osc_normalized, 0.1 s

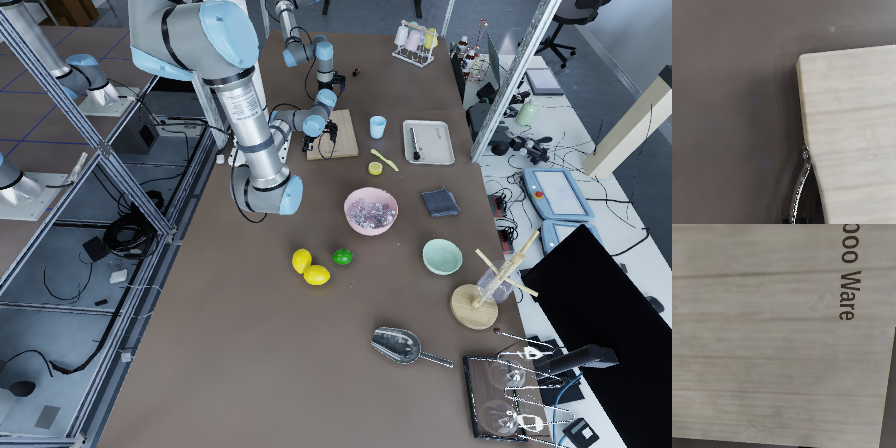R 203 -30 25, -37 7 -93, 13 -98 -13, 0. L 276 288 19, 0 -1 -100, 7 -100 1, 8. Camera 421 -1127 1002, -4 57 -82, 100 7 0

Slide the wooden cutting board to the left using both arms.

[0.000, 0.037, -0.001, 0.000, 0.000, 0.000, 1.00, 0.001, 0.037, 0.000, 0.000, 0.000, 0.000, 1.00]
